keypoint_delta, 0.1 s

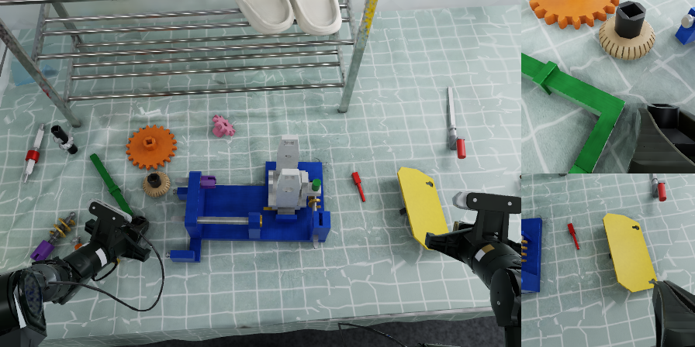R 321 689 225, 10 79 61, 99 -3 -13, 0. L -265 884 299, 35 66 67, 89 -1 -46, 22. Camera 899, -1 90 43, 100 1 0

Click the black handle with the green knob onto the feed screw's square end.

R500500500500500500500500500 L501486500482501508521501488
